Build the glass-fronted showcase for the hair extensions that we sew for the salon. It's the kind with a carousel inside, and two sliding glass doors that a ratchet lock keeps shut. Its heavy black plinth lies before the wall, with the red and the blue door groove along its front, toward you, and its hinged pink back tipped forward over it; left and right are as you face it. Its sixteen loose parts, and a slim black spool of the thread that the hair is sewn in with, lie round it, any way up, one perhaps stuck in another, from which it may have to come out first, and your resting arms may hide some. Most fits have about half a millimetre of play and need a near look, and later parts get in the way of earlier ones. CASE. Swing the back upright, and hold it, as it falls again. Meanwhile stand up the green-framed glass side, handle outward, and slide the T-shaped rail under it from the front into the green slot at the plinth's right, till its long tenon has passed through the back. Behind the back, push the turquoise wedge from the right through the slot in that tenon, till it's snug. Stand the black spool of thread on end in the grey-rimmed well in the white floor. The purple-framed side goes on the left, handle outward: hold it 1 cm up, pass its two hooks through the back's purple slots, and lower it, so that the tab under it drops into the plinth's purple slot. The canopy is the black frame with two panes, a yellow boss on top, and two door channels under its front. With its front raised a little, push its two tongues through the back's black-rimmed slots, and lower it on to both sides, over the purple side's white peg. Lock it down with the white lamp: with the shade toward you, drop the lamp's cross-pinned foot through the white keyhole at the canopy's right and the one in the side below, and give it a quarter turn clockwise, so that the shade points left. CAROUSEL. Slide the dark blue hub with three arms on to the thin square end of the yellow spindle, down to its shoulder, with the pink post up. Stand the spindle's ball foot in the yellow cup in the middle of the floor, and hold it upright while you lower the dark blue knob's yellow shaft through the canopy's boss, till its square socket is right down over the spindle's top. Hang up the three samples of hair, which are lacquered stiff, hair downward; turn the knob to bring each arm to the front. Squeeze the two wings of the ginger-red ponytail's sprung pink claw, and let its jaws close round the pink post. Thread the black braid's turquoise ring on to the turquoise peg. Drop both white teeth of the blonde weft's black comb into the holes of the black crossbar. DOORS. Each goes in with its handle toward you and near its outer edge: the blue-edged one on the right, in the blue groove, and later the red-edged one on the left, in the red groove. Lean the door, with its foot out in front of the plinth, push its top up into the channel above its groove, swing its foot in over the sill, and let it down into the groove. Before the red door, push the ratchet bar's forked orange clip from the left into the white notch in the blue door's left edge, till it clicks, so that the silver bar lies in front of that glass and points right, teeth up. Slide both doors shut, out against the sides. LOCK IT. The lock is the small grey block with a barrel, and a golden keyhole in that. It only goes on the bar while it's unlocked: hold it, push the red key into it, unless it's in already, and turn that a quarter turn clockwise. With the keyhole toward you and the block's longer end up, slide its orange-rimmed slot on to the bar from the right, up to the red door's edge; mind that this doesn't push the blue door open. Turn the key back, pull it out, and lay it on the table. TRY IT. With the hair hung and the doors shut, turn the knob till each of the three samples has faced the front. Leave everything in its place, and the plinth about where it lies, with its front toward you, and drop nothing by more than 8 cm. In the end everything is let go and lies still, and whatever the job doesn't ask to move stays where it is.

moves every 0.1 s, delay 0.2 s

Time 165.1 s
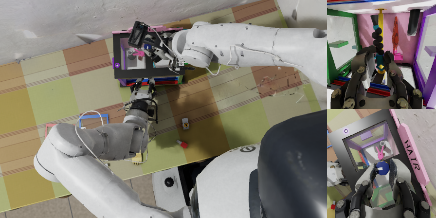C586 R481741317442577528542497591025e583652285 L481774305515533593401501516013e437680237

R501500500500517500490
R501500500500517500490
R500500500500517500490
R500500500500517500490
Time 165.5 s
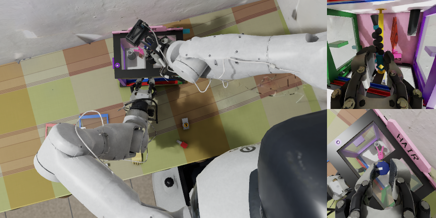C586 R481741318452577543564497577025e580653284 L481774305515533593401501516013e437680237

R500500500500517500490
R500500500500510500490
hold
hold
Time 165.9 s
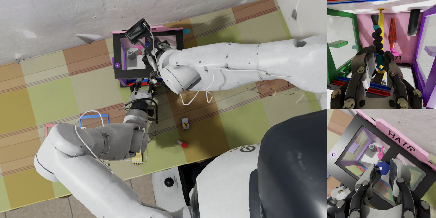C586 R481741318463577553579496561025e577656283 L481774306515533593401501516013e437680237

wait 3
L501500503501499500490
L502500507503498500490
L503500507
L502501505
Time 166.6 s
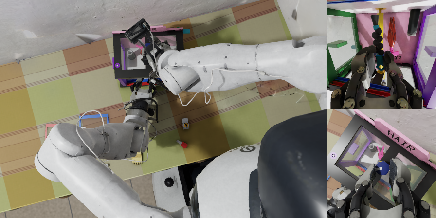C586 R481741318463577553579496561025e577656283 L482774307514531594401501514013e438681237

L500501505
L500501505
L501500506
L501500506
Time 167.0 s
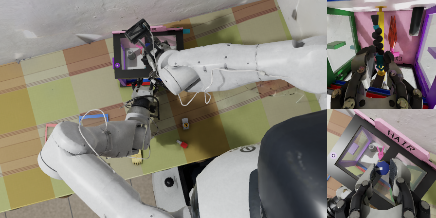C586 R481741318463577553579496561025e577656283 L482774309513531594401501514013e439682238

L501500505
L500501503
L500502502
hold
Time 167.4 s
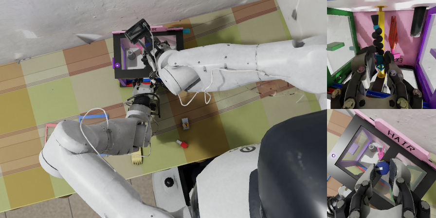C586 R481741318463577553579496561025e577656283 L483774311514530594401501514013e439682239

hold
hold
hold
R500500500500500500520 L500500500500500500520
R500500500500500500520 L500500500500500500520
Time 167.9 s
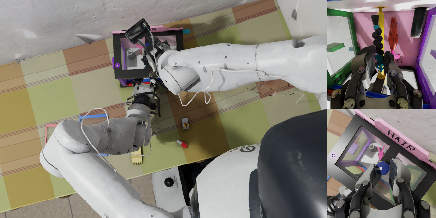C586 R481741318463577553579496561025e577656283 L483774311513531594401501514013e440682239

R500500500500500500516 L500500500500500500515
hold
hold
hold
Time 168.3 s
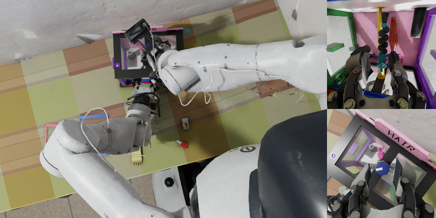C586 R481741318463577553579496561043e577656283 L483774311513531594401501514031e440682239

hold
R499500500500488500500 L498497489
R499500499500476500500 L497493478499500500500
R505500504501474499500 L494491464491499501500
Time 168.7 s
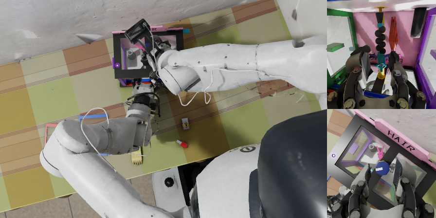C586 R480741317458576549574498568043e578655283 L483774310514530594401501514031e438680238

R505500504501474499500 L493490456484499502500
R504500504501474499500 L492494455479499502505
R504500505501474499500 L492499456476498501505
R503500505501475499500 L492504457473496501509
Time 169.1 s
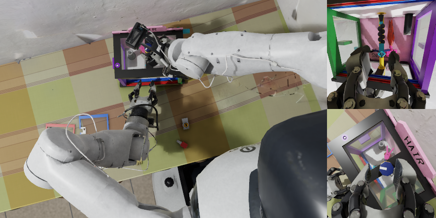C586 R480741316441576527540498592043e583652285 L480773292511551585401501513033e434670233

R503501505501475499500 L492508457471495501506
R503502504501474499500 L492508458471495501509
R502502504501474500500 L492509458471496501507
R501502503500486500500 L493509459471496501510
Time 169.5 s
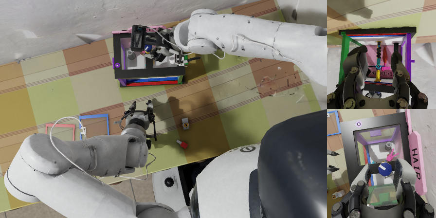C586 R481740315436576499494497600043e583655286 L475780269504586551400503503045e434653231

R500503504 L492509459471496501507
R500502500 L492510459471496501500
R501502499 L489511460471496501500
R501501499500500499460 L491511461472496501500
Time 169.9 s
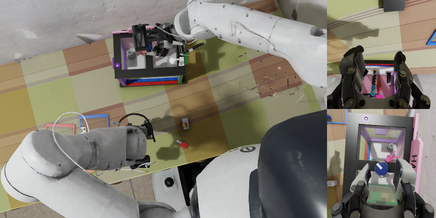C586 R481741316435576494488497599043e582658286 L472785247501600507400501495053e439647235

R501501499500500499460 L490512460471496502500
R501501500501500500471 L495508477483498501500
R501501501501500500477 L497503497497500500500
R501500500500500500477
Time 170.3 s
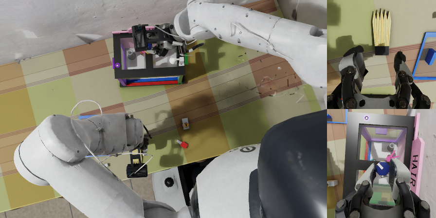C586 R481741316436576495488496599024e582658286 L469788234499597476400497491053e443647240

R501500500500500500477
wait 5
R500500501500509500490 L500507500
R500500502500517500490 L500514500
R501500501500519499490 L501516500
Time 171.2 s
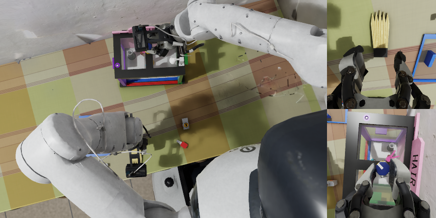C586 R481741316435576498493497600024e583657286 L468789234500597476400498491053e443649241

R501500501500519499490 L501514500
R501500501500519500490 L501511500
R501500501500518500490 L501510501
R501500501500511500490 L501506501
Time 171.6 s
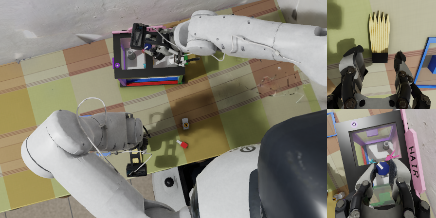C586 R481741317438576517522497597024e584653286 L468794234500597476400498491053e443654243

R501500500500509500490 L501505501
R500500501500512500490 L501506501
R500500500500512499490 L501507501
R500500500500507500490 L501505501
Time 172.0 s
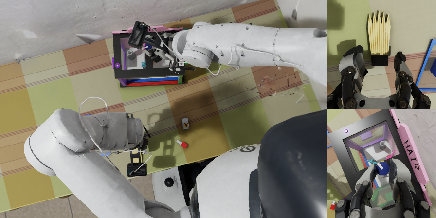C586 R481741317442576527539497592024e584652285 L468797234500597476400498491053e444656243

R500500500500511500490 L501503501
R500500501500518500490 L501503501
R500500501500519500490 L501504501
R500500501500519500490 L501504501
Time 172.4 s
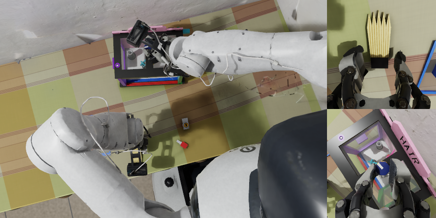C586 R481741318448577538556497583024e582652284 L468798234500597476400498491053e444658244

R500500501500520500490 L501503501
R500500501500520500490
R499500500500511500521 L501500501500500500460
R499501500500503500521 L501500501500500500460
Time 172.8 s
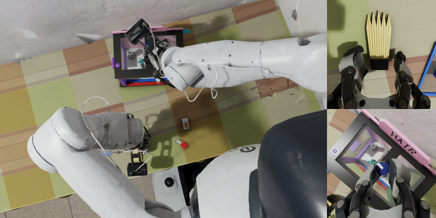C586 R481741318462577552577496563024e578655283 L468799234500597476400498491053e444658244

R499500500499501501517 L501500501500500501460
L500500501500500501466
L500500500500500500466
R498499499 L500500500500500500466
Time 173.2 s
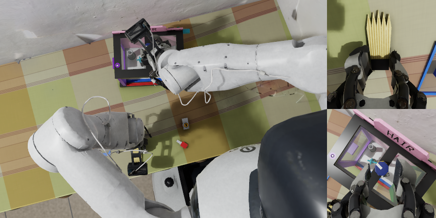C586 R482741319463577553579496561044e577656283 L468799234499597476400497491035e444658244

hold
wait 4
R500500500500487500500 L500487500
R499500499500475500500 L500473500
R506500505502474499500 L501470508506501500490
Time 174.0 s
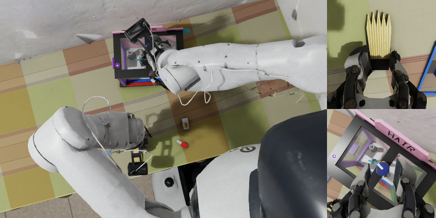C586 R479741317457577548573499568044e578655284 L469798234499597476400497491035e444656243

R505500504502474499500 L502473516511502500490
R505501503501473498500 L506479529519503499490
R504500505501473499500 L508484541527504499490
R504499506501474500500 L509487542529504499490
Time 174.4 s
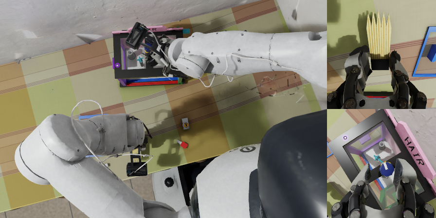C586 R480741315441577526538498592044e583653285 L470787242499600493400498494035e442648238

R504501505501474499500 L510488541529505499490
R503502505501474499500 L509488541528505499490
R502502504501474499500 L509489540528504499490
R501503504501486500500 L509489541529504499490
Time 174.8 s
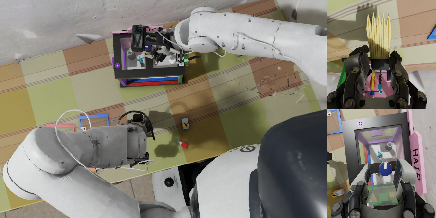C586 R481740315435576500497498600044e584655286 L473782264502593538400501502035e437649233

R500503505 L510490540528505499490
R501502501 L508491541528505499490
L508491541528504499490
R501501501501500499460 L505495530520502499490
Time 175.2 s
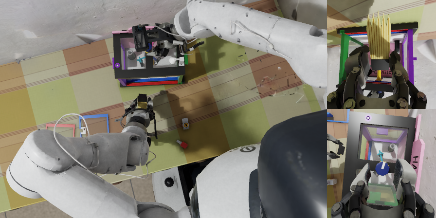C586 R481741316436576492485497599044e582659286 L478775284508567574401500511035e434659233

R500501500500500499460 L504498520512501499490
R500500500500500500470 L503498516508501499490
R500500500500500500475 L503498514506501499490
R500500501500508500475 L503498514506500499490
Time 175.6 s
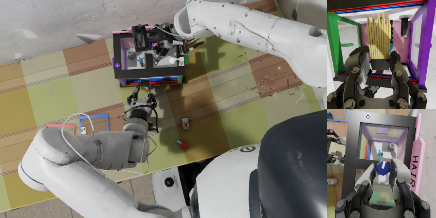C586 R481741316436577492485497599026e582658286 L480772295510549587401499512035e434670234

R500500501500516500475 L503498514506500499490
R501500501501517500490 L502498513505500499490
R501500501500517500490 L502498513505500499490
R501500501500518500490 L503497513506500499490
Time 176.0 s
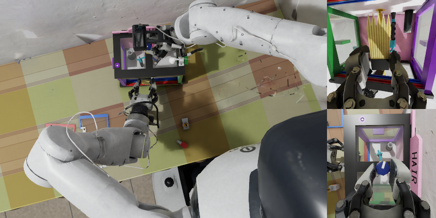C586 R481741316436576504503497600026e584656286 L481771301511541590401499512035e435673235

R501500501500518499490 L503498513506500499490
R501500501500517499490 L502499508
R501500501501517500490 L501500503
R501500501501517500490
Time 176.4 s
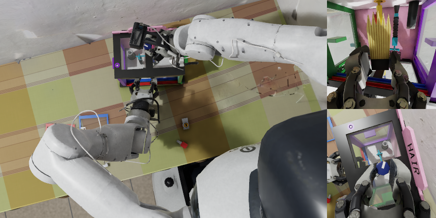C586 R481741317440577523532497595026e584652285 L481770305511535593401499512035e436676236

R501500501500517500490
R501500501500517500490
R500500500500517500490
R500500500500517500490
